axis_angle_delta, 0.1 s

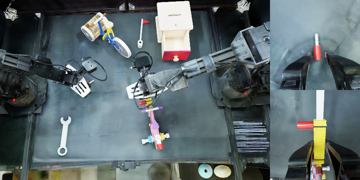R -47 -75 113, 20 2 -98, 21 -98 2, 21. L 25 194 17, 17 -22 -96, -78 -62 0, 29. Camera -290 -27 914, 30 0 -95, -3 -100 -1

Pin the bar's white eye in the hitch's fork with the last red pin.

right position: 0.0 0.0 0.0; rotation: 0.96 0.29 -0.02 0.1; gripper: 0.0
left position: 0.0 0.0 0.0; gripper: 2.6
